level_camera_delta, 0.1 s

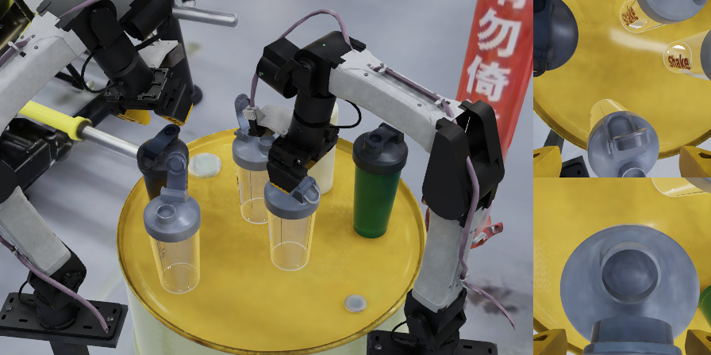R 50 828 883, -15 99 8, 55 2 84, 59. L -162 733 911, 33 92 20, 90 -24 -36, 59. Camera 1043, 0 69 73, 100 0 0

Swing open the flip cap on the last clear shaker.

R498493502503501502501 L500500500500500500501
